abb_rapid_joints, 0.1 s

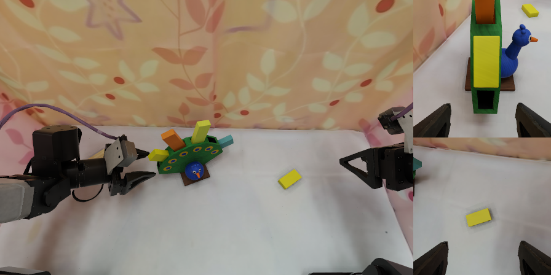R joints -19 56 46 -57 -30 -24, 227 -301 190, 50 36 -79, 26 -93 -26, 58. L joints -7 85 21 17 52 40, 265 146 95, 33 -83 -45, -93 -37 -1, 53. Camera 53 3 574, 52 -1 -86, -1 -100 0
T_ROB_R: MoveAbsJ [-19.2,55.9,46.4,-56.8,-30.1,-23.6], vmax, fine, tool0;
T_ROB_R: g_MoveTo 57.5;
T_ROB_L: MoveAbsJ [-6.8,84.6,21.4,17.0,52.0,39.6], vmax, fine, tool0;
T_ROB_L: g_MoveTo 53.2;

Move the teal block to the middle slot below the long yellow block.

T_ROB_R: g_MoveTo 58.3;
T_ROB_L: MoveAbsJ [-6.8,84.6,21.7,17.6,53.4,39.5], vmax, fine, tool0;
T_ROB_L: g_MoveTo 54.4;
